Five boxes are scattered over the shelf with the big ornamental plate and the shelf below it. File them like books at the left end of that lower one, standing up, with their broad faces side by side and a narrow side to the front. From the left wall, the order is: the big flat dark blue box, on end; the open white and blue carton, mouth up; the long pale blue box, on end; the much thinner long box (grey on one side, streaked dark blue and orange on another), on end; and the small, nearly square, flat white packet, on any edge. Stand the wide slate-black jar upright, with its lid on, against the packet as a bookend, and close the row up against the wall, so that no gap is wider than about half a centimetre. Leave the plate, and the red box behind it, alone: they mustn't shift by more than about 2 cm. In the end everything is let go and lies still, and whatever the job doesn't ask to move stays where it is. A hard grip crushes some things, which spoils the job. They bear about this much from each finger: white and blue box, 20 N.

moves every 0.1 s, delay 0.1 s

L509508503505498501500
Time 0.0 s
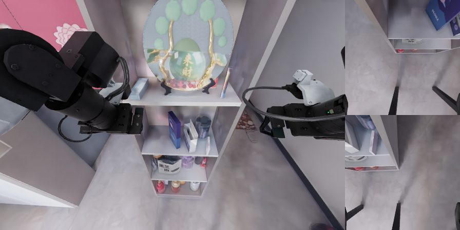C542 R571563302503587549600500493098 L464565308502589546600500496098

L517515506509495502500
L527525507516490504500
L530527509523485505500
L530529510526481505490
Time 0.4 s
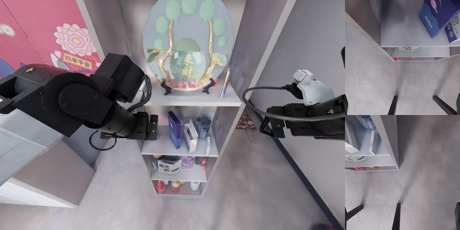C542 R571563302503587549600500493098 L476576311501582558600502496098

L526529513527477505490
L524528516528475504480
L524529520528474504485
L522530524525476505483
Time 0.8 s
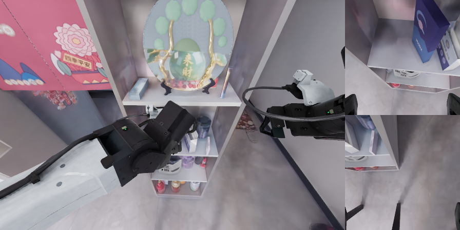C542 R571563302503587549600500493098 L491589316488564576599503512074

L520528527524477504489
L517527532521480504495
L516527534519483503500
L516524538516486503500
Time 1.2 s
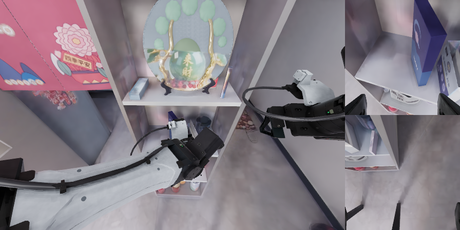C542 R571563302503587549600500493098 L501606327470547583595504532064

L518519541514488502500
L517512539513490501500
L512508536511491500500
L506501528509493500500
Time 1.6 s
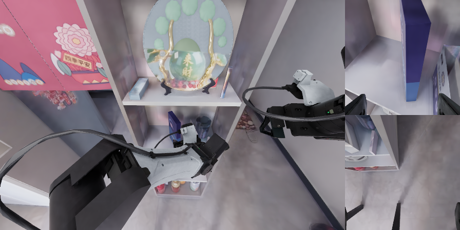C542 R571563302503587549600500493098 L507615336464540584592502538064

L503497521508494500500
L501492514506495501500
L499490511505496501500
L498489509504497500500
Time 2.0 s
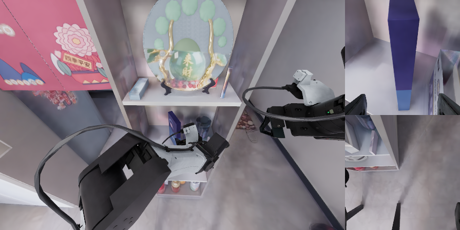C542 R571563302503587549600500493098 L509617339462537585592501540064

L497489508504497500500
L497490508504497500500
L498490508504497500500
L499491507503497500500
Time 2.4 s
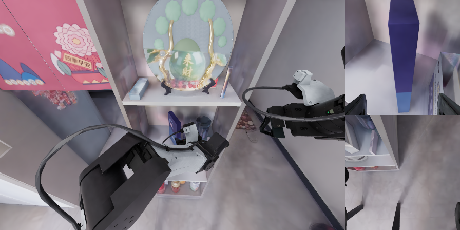C542 R571563302503587549600500493098 L508616340461536585591500542064

L500494504
L499499502
L498502500
L499502500
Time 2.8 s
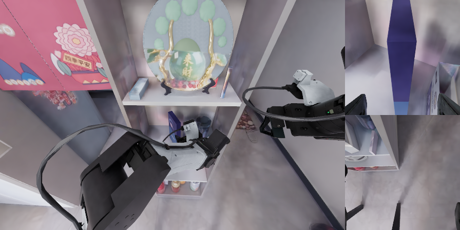C542 R571563302503587549600500493098 L508614341460534585590499543064

hold
hold
hold
hold
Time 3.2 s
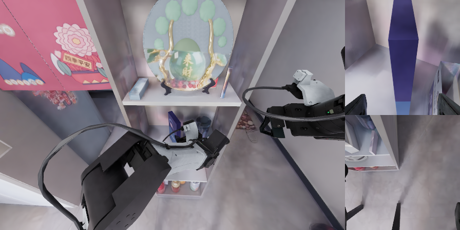C542 R571563302503587549600500493098 L508614341460534585590500543064

L496501510
L491502519
L489503524499501501489
L489506522497502503489
L494508519496504504479
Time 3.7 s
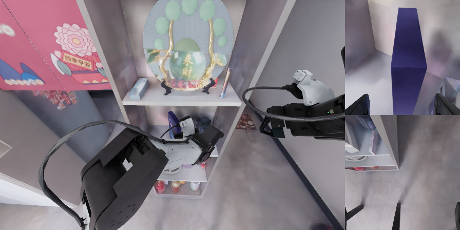C542 R571563302503587549600500493098 L504613348457532585589496546054

L496508517496504503484
L499506511496504503493
L503504505496504502500
L506502502497504500500
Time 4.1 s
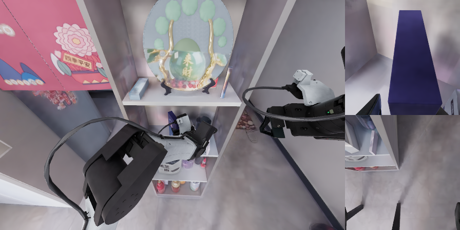C542 R571563302503587549600500493098 L501615352457533584589500546038

L506501501498504499500
L506502501498504499500
L505502501498503500500
L504501500499503500461
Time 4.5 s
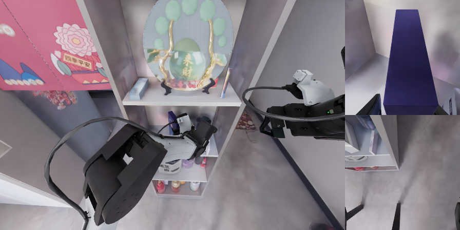C542 R571563302503587549600500493098 L502615353458534584590500544038

L503501500500502499461
L501501500500501500481
L500501499500500500482
L499501498500500500482
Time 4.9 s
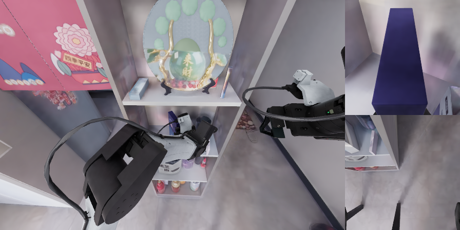C542 R571563302503587549600500493098 L503615353460534585590500543018

L499501498500500500482
L499496498
L499491497
L501484493
L503476489
L504476491
L505477496503500497490
